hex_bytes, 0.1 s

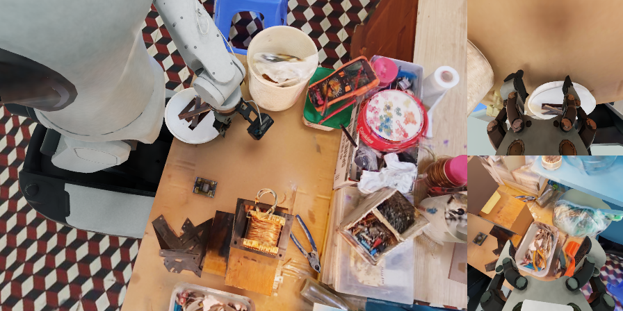R -36 626 -217, 80 57 18, 22 0 -98, 121. L -8 833 320, 10 99 -3, -62 4 -79, 72. Camera 848, 0 97 26, 100 0 0

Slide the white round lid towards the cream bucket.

8008008008008008000007EE802802800800800665
